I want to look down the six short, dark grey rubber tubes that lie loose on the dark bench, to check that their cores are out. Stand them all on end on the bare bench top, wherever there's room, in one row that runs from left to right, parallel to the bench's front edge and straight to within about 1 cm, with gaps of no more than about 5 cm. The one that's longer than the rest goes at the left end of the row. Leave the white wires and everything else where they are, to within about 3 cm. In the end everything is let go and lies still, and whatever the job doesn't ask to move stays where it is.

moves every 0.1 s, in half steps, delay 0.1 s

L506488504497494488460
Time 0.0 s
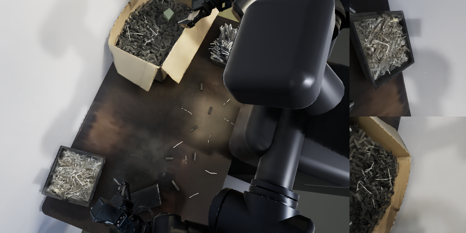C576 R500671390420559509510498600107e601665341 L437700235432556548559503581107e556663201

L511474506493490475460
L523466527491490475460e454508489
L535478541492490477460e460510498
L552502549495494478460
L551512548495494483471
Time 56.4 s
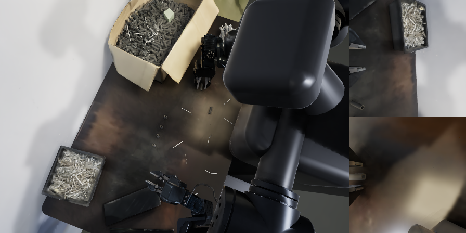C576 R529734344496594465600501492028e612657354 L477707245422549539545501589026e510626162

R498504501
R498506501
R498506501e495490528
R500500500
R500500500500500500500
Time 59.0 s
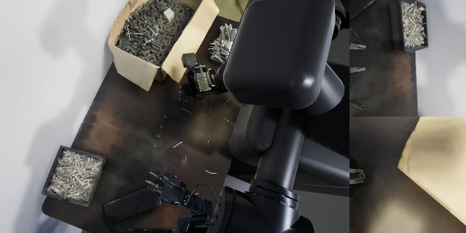C576 R508726325476597503594523525009e602663352 L477707245422549539545501589026e510626162

R474504470526478515493
R475504472527480517493
R479506476525480517493
R484506479524480516493
R487504484527480517493
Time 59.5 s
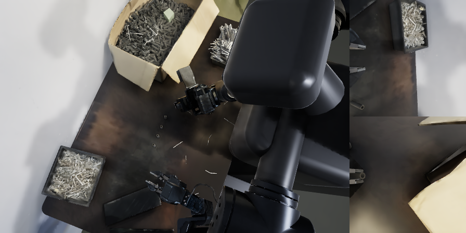C576 R502727320459589521584527547009e599665349 L477707245422549539545501589026e510626162

R487504484527480517493
R489506485526480515493e504502485
R488506488524480516493e504502485
R494508487524480516493
R495508489526480515493
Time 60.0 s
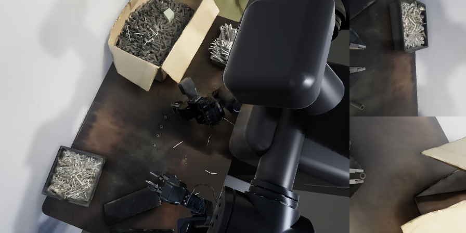C576 R498728319443576532571526566009e599665347 L477707245422549539545501589026e510626162

R494508492526480515493
R491506495527480517493
R494506496529480516493
R494508496529482516493
R494508496527482517493
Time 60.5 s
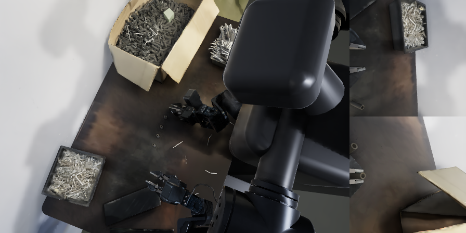C576 R496729318425555537553515584009e597666347 L477707245422549539545501589026e510626162

R493508494527480517493
R494506496527480517493
R493506499527480517493
R495504498515488509493
R497502497
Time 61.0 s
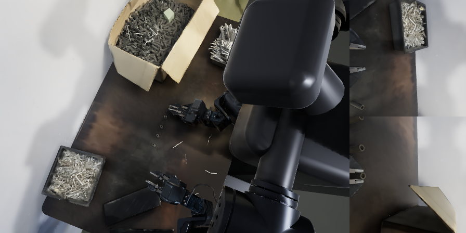C576 R495731317413535535537501593008e595666347 L477707245422549539545501589026e510626162

R496498495
R498498496
R498498496
R498498496
hold
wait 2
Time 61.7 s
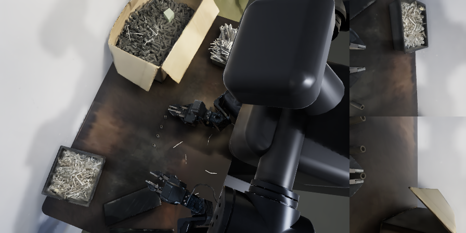C576 R494731317412534534536500593009e594667347 L477707245422549539545501589026e510626162

hold
R500502500
hold
R500506500
R500506500
R500506500
R500506500
R500506500
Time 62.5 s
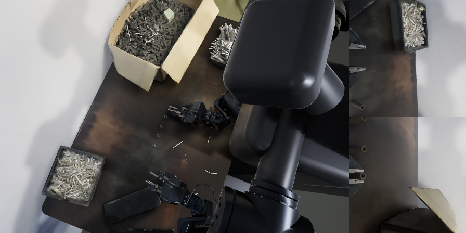C576 R494732317412534534536500593008e593667346 L477707245422549539545501589026e510626162

R500506500
R500506500
R500500500
hold
hold
